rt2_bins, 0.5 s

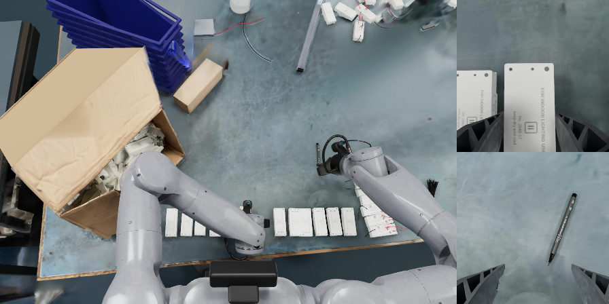R 420 -307 144, 36 15 -92, 34 -94 -2, 55. L 250 -40 51, 32 -1 -95, 0 -100 1, 37. Camera 50 34 1220, 36 -1 -93, 0 -100 1

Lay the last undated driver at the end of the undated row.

0 141 122 124 124 136 102 78 127 131 113 128 128 128 183
